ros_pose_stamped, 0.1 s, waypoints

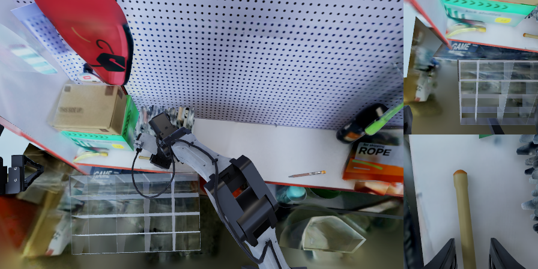R 400 121 14, 13 50 -86, 96 -29 -2, 30. L 266 358 297, 45 -1 -89, 0 -100 1, 98. Camera 108 -30 706, 48 -2 -88, -5 -100 0
right_pose: {position: {x: 0.3997, y: 0.1207, z: 0.0144}, orientation: {x: -0.776, y: -0.572, z: -0.207, w: 0.168}}
right_gripper: {position: 0.0296}
left_pose: {position: {x: 0.2660, y: 0.3583, z: 0.2972}, orientation: {x: 0.973, y: 0.004, z: 0.229, w: 0.006}}
left_gripper: {position: 0.0982}

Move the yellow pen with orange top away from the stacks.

right_pose: {position: {x: 0.3980, y: 0.1193, z: 0.0081}, orientation: {x: -0.778, y: -0.572, z: -0.201, w: 0.167}}
right_gripper: {position: 0.0174}
left_pose: {position: {x: 0.2660, y: 0.3579, z: 0.2968}, orientation: {x: 0.974, y: 0.005, z: 0.226, w: 0.003}}
